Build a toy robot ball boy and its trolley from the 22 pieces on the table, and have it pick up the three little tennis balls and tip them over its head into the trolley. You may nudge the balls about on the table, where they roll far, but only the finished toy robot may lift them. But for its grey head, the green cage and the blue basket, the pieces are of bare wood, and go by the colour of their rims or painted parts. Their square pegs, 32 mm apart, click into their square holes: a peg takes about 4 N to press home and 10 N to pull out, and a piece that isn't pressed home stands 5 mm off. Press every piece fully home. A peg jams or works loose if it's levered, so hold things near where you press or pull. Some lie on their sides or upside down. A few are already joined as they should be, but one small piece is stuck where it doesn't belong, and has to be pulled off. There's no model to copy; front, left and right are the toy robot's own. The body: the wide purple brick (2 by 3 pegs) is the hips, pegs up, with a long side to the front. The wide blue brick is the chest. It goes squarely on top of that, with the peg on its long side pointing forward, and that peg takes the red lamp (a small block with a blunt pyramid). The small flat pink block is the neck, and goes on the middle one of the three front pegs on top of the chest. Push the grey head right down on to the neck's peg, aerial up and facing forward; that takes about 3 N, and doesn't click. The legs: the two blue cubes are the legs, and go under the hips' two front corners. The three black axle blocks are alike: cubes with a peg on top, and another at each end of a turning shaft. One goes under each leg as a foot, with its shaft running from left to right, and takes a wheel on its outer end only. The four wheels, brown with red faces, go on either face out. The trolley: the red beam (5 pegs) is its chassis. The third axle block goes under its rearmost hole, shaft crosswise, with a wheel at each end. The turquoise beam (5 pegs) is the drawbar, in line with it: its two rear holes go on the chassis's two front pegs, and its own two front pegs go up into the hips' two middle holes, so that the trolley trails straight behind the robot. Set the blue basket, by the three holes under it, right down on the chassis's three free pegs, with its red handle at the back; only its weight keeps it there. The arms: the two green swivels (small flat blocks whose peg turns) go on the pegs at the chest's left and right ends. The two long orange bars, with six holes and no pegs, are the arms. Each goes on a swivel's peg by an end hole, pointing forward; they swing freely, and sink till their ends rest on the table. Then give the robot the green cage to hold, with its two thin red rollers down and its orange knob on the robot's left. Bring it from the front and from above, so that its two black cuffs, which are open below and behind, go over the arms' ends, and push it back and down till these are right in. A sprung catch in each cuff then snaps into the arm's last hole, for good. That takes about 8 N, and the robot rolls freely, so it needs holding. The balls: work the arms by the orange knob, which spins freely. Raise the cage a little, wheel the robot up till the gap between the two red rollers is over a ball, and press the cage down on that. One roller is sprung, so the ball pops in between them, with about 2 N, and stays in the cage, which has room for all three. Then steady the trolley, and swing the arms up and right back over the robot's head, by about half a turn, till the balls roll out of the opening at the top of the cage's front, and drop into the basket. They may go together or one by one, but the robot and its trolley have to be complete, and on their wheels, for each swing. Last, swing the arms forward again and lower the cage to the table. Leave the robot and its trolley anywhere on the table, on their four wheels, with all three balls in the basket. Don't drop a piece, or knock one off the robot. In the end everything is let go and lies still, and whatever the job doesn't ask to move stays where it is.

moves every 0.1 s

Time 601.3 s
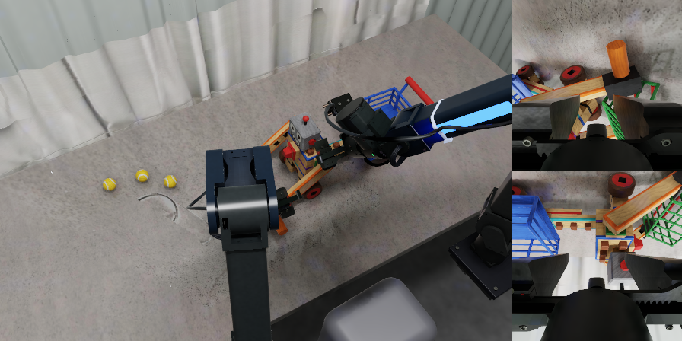C554 R539714422471575560408497460079 L512735398541571557416554492039

R489503489504503502500 L494511486501483493500
R493502493503503502500 L495506492502487495500
R495502496503502501500 L496504495503490496500
R496503498502502501500 L497503494503491496500
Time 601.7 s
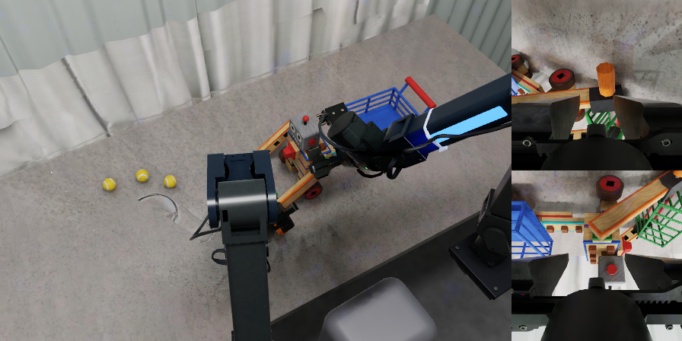C554 R536715419470573562408496461079 L512739393537569562423560479039

R496503499 L497503495502491496500
R497502500 L497501497502493497500
R499501501 L497499500502495499500
R499501502502501501500 L498500502502496500500
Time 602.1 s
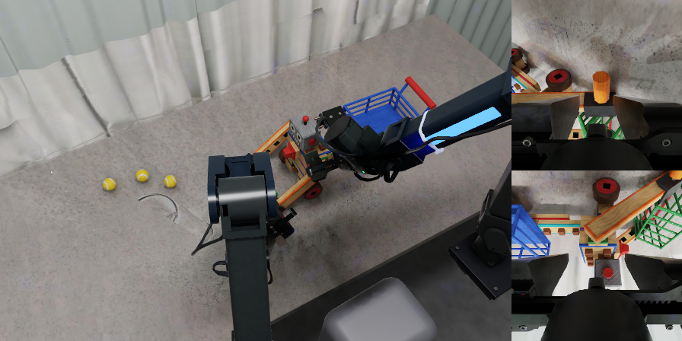C554 R535717418470573562408495461079 L512741391536567565428564474039

R498502502 L499502504502496500500
R497503502 L500504504502496499500
R497503503502501500500 L500504504502496499500
R498502503 L499501504503497500500
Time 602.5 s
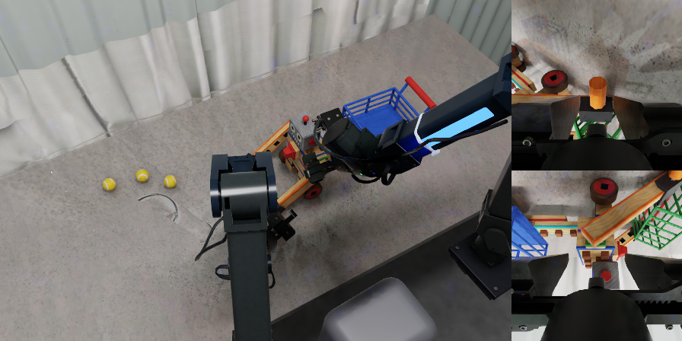C554 R533718418469572562408495461079 L512744391535567566430566471039

R499500502 L499498504503498501500
R500499502 L498497504502499501500
R501499502 L498497503
R501499502 L498498502
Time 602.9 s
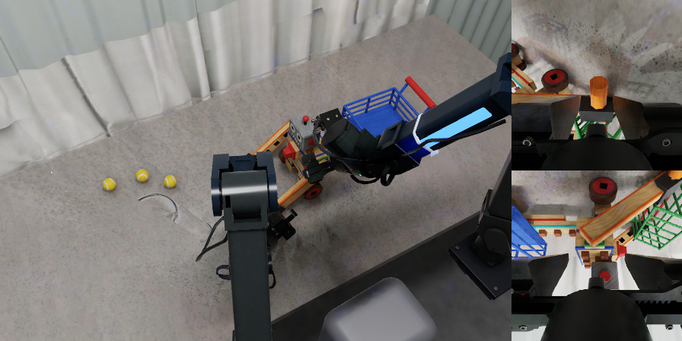C554 R533718419469572562408495461079 L512744392535566566431566471039

R501499502 L498498502
L498497502
L499497502
hold
